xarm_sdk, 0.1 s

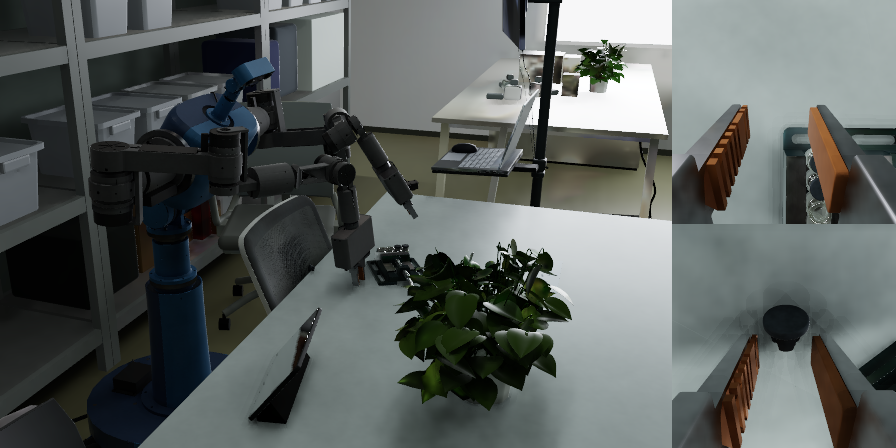R 449 -22 21, 9 14 -99, 19 97 16, 23. L 530 190 142, 46 28 -85, 52 -85 0, 27. Camera 988 -1676 805, -32 88 -34, 94 34 0
right.set_servo_cartesian([449.5, -22.0, 21.5, 170.8, 3.3, 168.1])
right.set_gripper_position(290)
left.set_servo_cartesian([530.1, 190.0, 142.1, -179.9, -32.2, 31.2])
left.set_gripper_position(338)

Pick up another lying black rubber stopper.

right.set_servo_cartesian([449.6, -21.9, 19.5, 170.9, 3.3, 168.2])
right.set_gripper_position(271)
left.set_gripper_position(340)
